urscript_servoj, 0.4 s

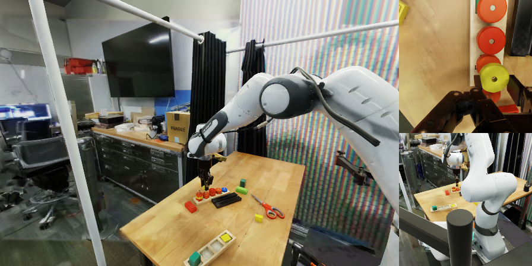R joints -4 40 -5 -95 6 134 -86, 672 -104 78, -1 0 -100, -96 29 1, 35. Camera 134 461 563, 69 -68 -23, -70 -71 -1
servoj([-0.0728, 0.7051, -0.0954, -1.6545, 0.0992, 2.3358, -1.5045])
rq_move(150)

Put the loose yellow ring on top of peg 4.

servoj([-0.0731, 0.7144, -0.0941, -1.6583, 0.0999, 2.3538, -1.5043])
rq_move(255)
